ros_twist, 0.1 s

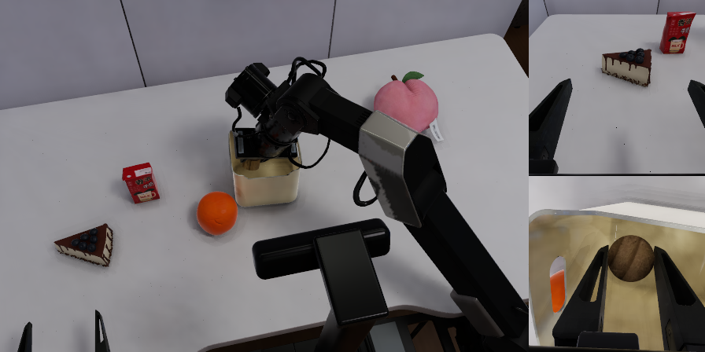R 380 14 71, 28 27 -92, 1 -96 -27, 30. L 124 333 108, 100 1 -5, 1 -100 0, 94. Camera -153 92 877, 52 -10 -85, -19 -98 0

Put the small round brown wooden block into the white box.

right_twist: {linear: {x: -0.002, y: 0.004, z: -0.064}, angular: {x: 0.00, y: 0.00, z: 0.00}}
right_gripper: {position: 0.019}
left_twist: {linear: {x: 0.000, y: 0.000, z: 0.000}, angular: {x: 0.00, y: 0.00, z: 0.00}}
left_gripper: {position: 0.094}
